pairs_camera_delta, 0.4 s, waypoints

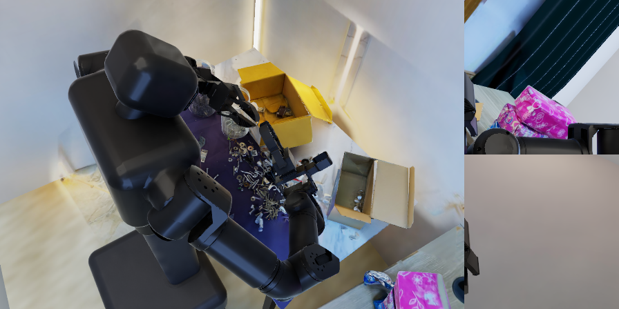R 92 -76 1051, -50 -81 -31, 11 -41 91, 26. L 59 -94 1045, 70 62 -36, -49 78 40, 14. Camera 1097, -1 -55 -83

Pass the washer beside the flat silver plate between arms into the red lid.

R: position x=-10 y=-7 z=-2 rotation rx=-0.1 ry=+0.0 rz=+0.0 grip=+1 | L: position x=+0 y=+0 z=+0 grip=-14
